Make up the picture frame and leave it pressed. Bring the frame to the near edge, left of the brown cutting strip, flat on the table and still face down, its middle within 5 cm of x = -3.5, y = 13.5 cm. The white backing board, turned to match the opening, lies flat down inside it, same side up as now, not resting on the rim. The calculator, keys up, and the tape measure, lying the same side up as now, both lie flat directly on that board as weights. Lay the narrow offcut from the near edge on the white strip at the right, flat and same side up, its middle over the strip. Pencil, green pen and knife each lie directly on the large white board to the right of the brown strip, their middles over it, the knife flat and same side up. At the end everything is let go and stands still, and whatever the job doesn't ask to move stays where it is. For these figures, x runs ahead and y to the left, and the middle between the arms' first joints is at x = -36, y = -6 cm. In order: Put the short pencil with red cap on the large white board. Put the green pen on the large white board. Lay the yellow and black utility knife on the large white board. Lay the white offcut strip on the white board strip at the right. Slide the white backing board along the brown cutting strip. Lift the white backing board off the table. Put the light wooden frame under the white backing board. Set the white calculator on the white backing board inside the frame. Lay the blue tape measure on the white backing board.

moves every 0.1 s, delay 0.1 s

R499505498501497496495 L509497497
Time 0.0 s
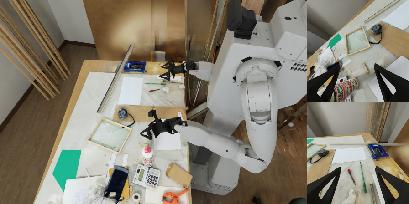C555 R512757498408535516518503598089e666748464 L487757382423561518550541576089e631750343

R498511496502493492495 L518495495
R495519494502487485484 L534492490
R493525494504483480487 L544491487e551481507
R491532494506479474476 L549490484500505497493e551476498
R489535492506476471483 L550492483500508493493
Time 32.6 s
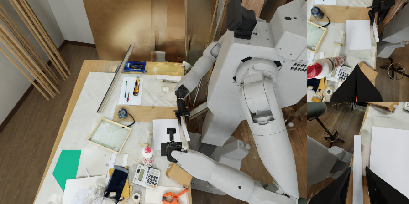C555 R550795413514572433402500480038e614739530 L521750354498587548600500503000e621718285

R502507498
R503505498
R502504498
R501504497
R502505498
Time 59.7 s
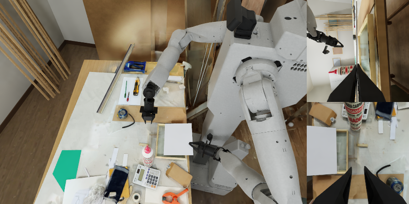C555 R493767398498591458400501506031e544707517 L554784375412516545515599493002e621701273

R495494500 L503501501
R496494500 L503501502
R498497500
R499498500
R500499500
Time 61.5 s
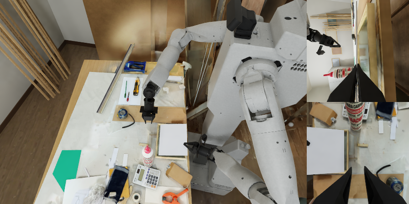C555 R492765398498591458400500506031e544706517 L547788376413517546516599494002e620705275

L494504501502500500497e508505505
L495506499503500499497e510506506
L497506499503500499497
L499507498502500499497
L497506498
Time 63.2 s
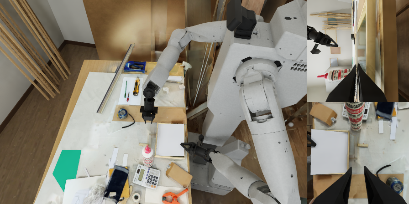C555 R492765398498591458400500506031e544706517 L543791377414519547520598497008e622707277

L497496499491500484505
L497497499491500483506
L498499499491500484500
L502499497494501490500
L504496496498501497500e488489493
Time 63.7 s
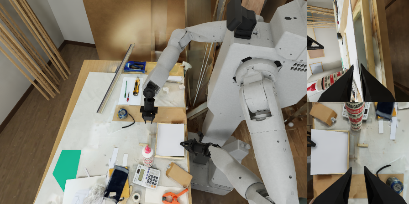C555 R492765398498591458400500506031e544706517 L543790376423548541546587484018e615700271

L511499493
L515500492
L517497490
L519495489
L517492490
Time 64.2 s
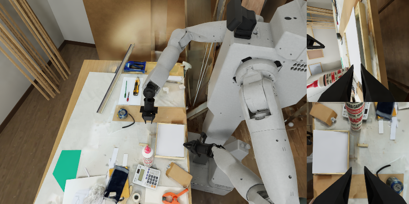C555 R492765398498591458400500506031e544706517 L548788373424549542547587483018e612695268

L514489491e483481491
L508492495e485488494
L500498498
L494499499
hold
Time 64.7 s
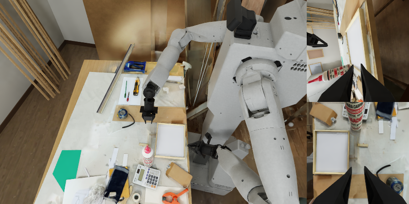C555 R492765398498591458400500506031e544706517 L553784370424550542547586483018e608688265

hold
hold
L498499496497501494500
L496497492494501488500
L489489485491503481495
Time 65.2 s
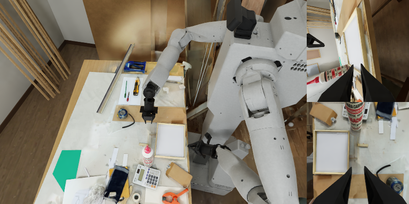C555 R492765398498591458400500506031e543706517 L554786370428557540554582480018e606686265

Re495492500 L483485480488505476495
Re494491500 L480481472483507465492e419428493
R498499500 L479477465479508455495e416419499
R502501494500495504500 L471476455476508448500e420416503
R505503494500495503500 L470471457479507454500e431423505
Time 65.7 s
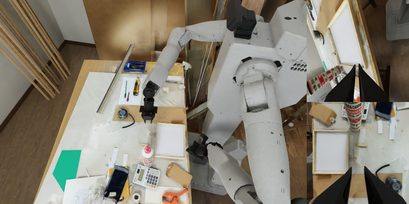C555 R491765398496591458400499505031e542704517 L550785363454583533577555467007e587671261

R508504492501494504500 L465467454479508456500e444435507
R504502494500496504500 L473468459482507460500e460452507
R510504484500489510500 L463473451487504465492e470461507
R517508476500482516500 L449479442491501469492e481475505
R524510469500478519500 L436489438497497483500e486477504
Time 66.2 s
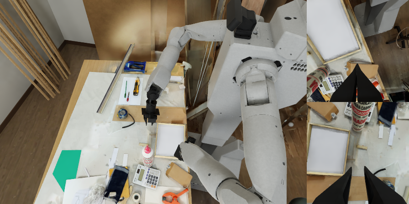C555 R494768395490590458402485491031e541703516 L540778347508598516589501455000e571655262

R523507465499477520500e496506486 L433499442503494496500
R522508466500477520500e499511485 L443505450505493500500
R525510466499477519500 L448507459508493500500
R529513466500476518500 L457506480508494500500
R518506480500486510500e503512490 L465505494507495500500
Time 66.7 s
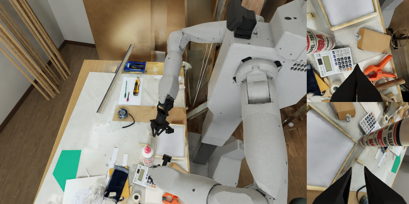C555 R505773379476584451426452454031e539705510 L511778322515596524592495462000e569653263

R511502479499487512500e507517490 L475504505508496499500
R508502484498491509500 L477505504507496499500
R515514498501496499500 L480505502506497500500
R512510483500491506500e507516489 L476502507507498500500
R505504482499491508500e510520490 L473499511507498500500
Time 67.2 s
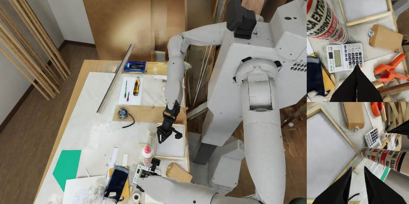C555 R510774371472580447445441441031e540710505 L500780322516593534594496466000e577676264

R509506489499497501500 L475498511506498501500
R516513481500490506500 L475499513507498501500
R510508482500491507500e508515489 L478501511506499498500
R505508471500493505500e511523476 L468501513508497499500
R504505476498497502500 L469498516508498500500
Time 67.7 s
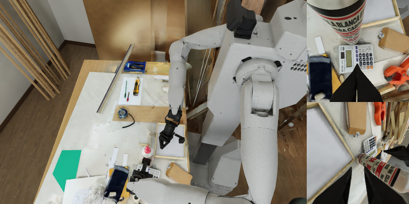C555 R511776363469576443462435435031e543716500 L488780325517588543595497469000e576693270

R510515468500494502500 L467498516509498500500
R507509478500495501500e512519481 L473499513507498500500
R495508471500499500500e517525471 L473498513507497500500
R494512460498503498500 L477498513507499499500
R494521465500509497500 L484500508504499500500
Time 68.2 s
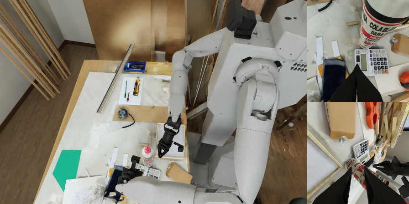C555 R509778349467573441467432434031e549726488 L476780331517583554596499471000e570706279

R489512466499514499500e518522455 L492498506
R487505477499514499500e521521465 L499499502
R492506484499513498500
R501510492500506498500
R504504495
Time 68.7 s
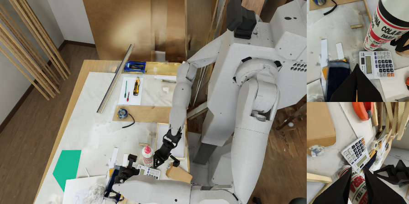C555 R503782337457574448453433443031e555734470 L473780334517581556596500471000e567710282

R501502500
R500503501
R500502501
R500502500
hold
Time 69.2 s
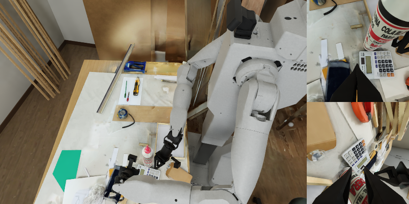C555 R504782336456574449452433443031e556735469 L473780333517581556596500471000e567710282

hold
R502501500
hold
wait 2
L498510505
L496520509
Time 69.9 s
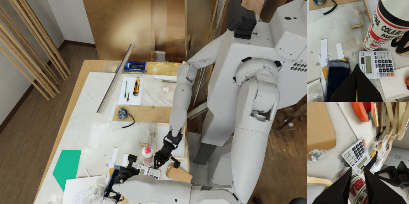C555 R504783337457574449452433443031e556734469 L473780333517581556596500472000e567710283

L495528512
L495530516502499500500
L497526511
L499521505
L503513502
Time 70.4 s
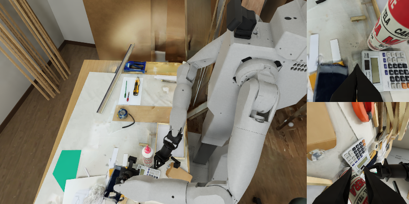C555 R504783337457574449452433443031e556734469 L472793336517581556596499473000e565716288

L505509501
L510504499
L517502499
L519501497
L519501494
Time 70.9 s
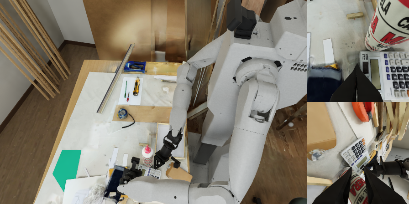C555 R504783337457574449452433443031e556734469 L476797336516581557596501473000e568716287

L510491497
L502482500
L498474498499501501514
L497468493498500502508
L507479479494500502524
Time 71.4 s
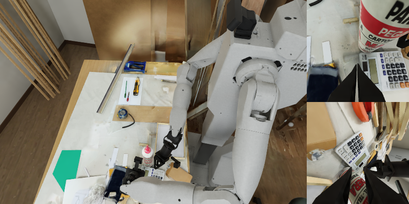C555 R504783337457574449452433443031e556734469 L479789335516581556596500473005e572711281

L518493469491500502518
L525501465489501501531
L528502464489501501522e517467478
L523499467490501502531e514465480
L515499477493500502522e509473486
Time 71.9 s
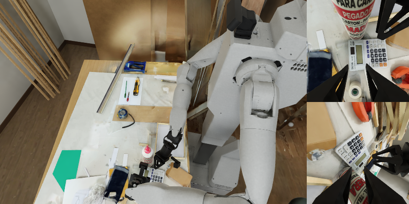C555 R504783337457574449452433443031e556734469 L486785321512589545596501473050e577696271

L518500476493501501511e506468486
L514500483495501500500
L515501483495501499513
L511498482494500501513
L509498489496500501507
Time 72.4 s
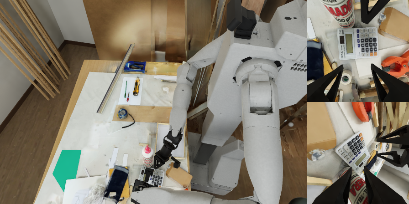C555 R504783337457574449452433443031e556734469 L492785311510593536596500473075e579684266

L507500494
hold
L500501504
L500500503
L500500502
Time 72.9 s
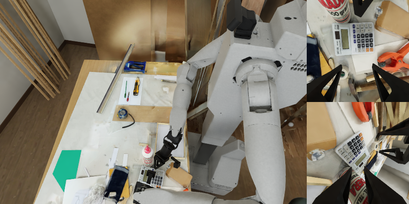C555 R504783337457574449452433443031e556734469 L494784308510594532596499472079e579678264

hold
hold
hold
Le508513502
Le515526505
L504504502e520534507
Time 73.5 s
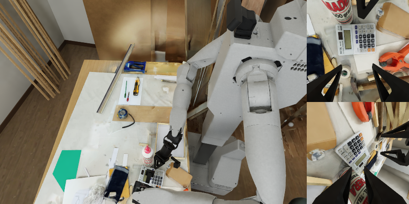C555 R504783337457574449452433443031e556734469 L491782308508594533596502472079e580680265

L510509502e521536509
L504504500e521538511
L496496497e520539513
L495495496e519540516
L500500497e519542518
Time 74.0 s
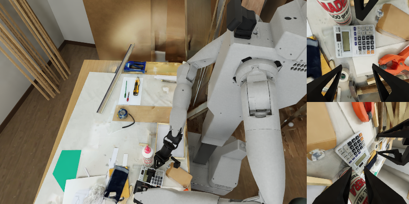C555 R504783337457574449452433443031e556734469 L494784309510594533596500472079e588694268

L502501500e519544521
L503502499e516537519
L501500498
L499498496
L497495494
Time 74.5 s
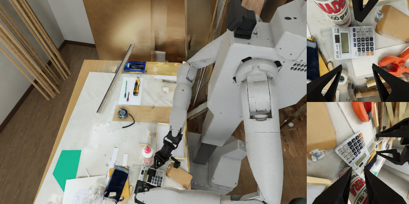C555 R504783337457574449452433443031e556734469 L495785310510593534596500473079e593706274

L499498498
L502502500
L503503501
hold
hold
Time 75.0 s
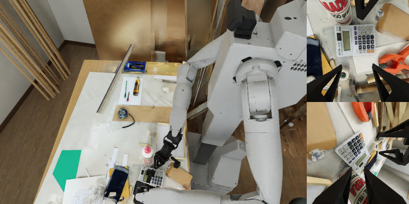C555 R504783337457574449452433443031e556735470 L494784309509594533596500473079e593708275

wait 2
R503509505500501500500 L504513501500498500500
R506516510500502500500 L508525502500496500500
R506515510 L507521503501497500500
R505517506e517513500 L505519502
R501516501e518513495 L500518500
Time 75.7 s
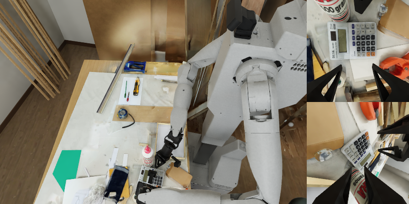C555 R505787340456574449452433444031e558736471 L496791310509594534597499475079e595711277

R503513499 L497510498
R505512498 L497506502
R500509498 L500508502
R497507496 L500507504
R497505494e508505490 L503506506
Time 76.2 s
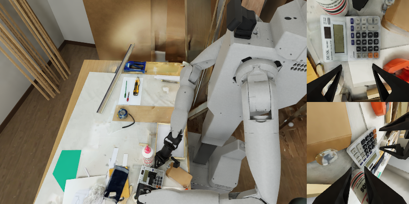C555 R504794341455574450451433444031e563739470 L496796309508594533597500476079e595713278

R498501491e508505489 L503504506
R501500491 L502503504
R501500493 L502502505
R498499495 L502502505
R498500495500500500488 L503503506
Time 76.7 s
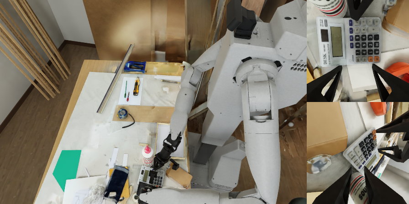C555 R503794338455574450451433444031e564741467 L497798311508594533597500476079e595714279

R497500494500500500488 L504503507
R497499494500500500494 L505503508
R497496491 L507503509
R498495491e504502493 L506503509
R499495492e504502494 L506503510
